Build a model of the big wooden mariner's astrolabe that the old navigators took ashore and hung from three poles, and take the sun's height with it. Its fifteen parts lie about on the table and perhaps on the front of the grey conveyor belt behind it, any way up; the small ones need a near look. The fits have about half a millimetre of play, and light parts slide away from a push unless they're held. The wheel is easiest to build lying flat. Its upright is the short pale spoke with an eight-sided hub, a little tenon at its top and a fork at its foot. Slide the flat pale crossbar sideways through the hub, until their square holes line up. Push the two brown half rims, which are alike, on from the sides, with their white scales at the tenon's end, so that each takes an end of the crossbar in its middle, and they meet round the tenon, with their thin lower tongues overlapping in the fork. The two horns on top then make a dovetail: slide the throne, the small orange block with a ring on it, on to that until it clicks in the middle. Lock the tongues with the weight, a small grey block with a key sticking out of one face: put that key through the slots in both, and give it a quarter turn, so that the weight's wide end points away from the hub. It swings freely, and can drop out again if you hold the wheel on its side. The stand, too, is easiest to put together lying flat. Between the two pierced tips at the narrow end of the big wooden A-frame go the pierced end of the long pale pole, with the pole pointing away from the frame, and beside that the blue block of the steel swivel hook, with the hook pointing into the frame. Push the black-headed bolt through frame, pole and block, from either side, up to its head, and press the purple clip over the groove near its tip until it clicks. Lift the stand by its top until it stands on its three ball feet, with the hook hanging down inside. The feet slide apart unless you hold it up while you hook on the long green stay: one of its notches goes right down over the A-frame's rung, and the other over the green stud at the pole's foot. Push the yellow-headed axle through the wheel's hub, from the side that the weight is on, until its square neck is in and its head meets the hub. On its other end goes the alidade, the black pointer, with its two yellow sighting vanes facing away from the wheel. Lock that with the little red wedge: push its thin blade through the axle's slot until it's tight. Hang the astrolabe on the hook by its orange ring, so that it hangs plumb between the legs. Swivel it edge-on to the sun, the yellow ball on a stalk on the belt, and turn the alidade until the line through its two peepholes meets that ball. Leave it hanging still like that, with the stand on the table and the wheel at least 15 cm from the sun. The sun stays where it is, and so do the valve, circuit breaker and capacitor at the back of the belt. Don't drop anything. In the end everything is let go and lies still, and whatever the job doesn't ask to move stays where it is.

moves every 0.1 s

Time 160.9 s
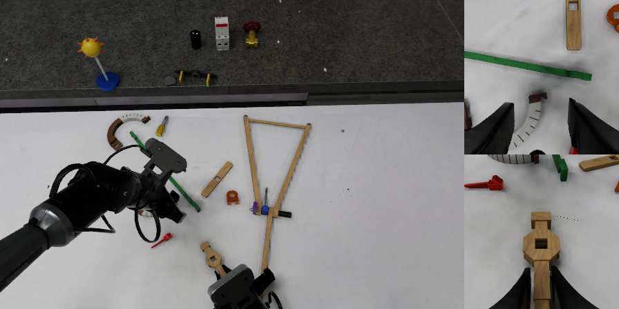C561 R495674279453557568584504555011 L468657316519593532579505439042

R490493504508495504490 L524507506495498498500
R490492503508495504490 L520505504496498498500
R491495502507495503490 L518504502496498498500
R492496501506495503490 L516503501497499498500
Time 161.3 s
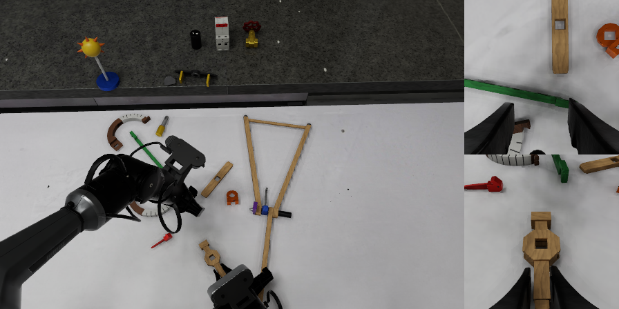C561 R494675280452554569584504555011 L475662319520593529579502439042

R493497500505495502490 L514501500497499499500
R494498499505495501490 L511499500
R494499499504495501490 L509497499
R495498498504494500490 L505495498
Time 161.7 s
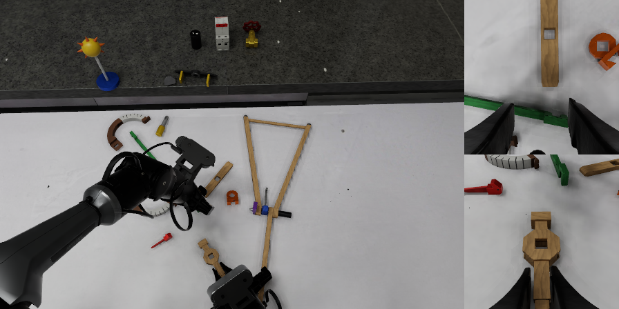C561 R493675281452552571584504555011 L479664320521594528579501439042

R495499498503494500490 L504494498498499499507
R495499497503495500490 L505494498498499499507
R496500497502495500490 L505495498
R496500497502495500490 L506495497
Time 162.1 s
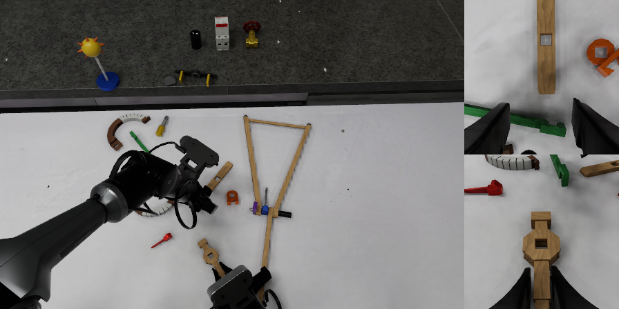C561 R493675281451551571584504555011 L481666321521594527579500439048

R496500497502495499490 L503494496
R496500497502494499490 L501492496
R496500497502494499490 L500491496
R496500497502495499490 L500490496
